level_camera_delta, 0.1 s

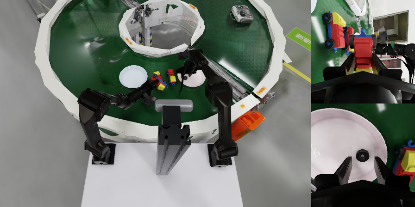R 202 906 676, -4 99 17, -97 0 -25, 42. L 19 828 570, 72 20 67, 28 -96 0, 31. Camera 936, 1 88 47, 100 -1 0

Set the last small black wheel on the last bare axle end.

R501509499500500500501 L500500500500500500483
